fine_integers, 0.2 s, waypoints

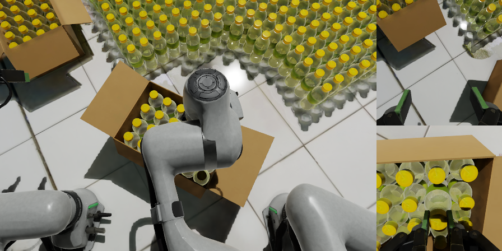R 237 -67 218, 0 -1 -100, -48 -88 0, 30. L 343 445 370, 44 -2 -90, 3 -100 4, 90. Camera 57 -47 925, 28 3 -96, 2 -100 -3
23687,-6683,21842,30399,-7733,17,2997,34317,44541,37002,30314,646,7025,9026

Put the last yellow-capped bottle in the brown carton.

23607,-6792,18348,30478,-7299,-108,22,34318,44539,37002,30314,645,7025,9026
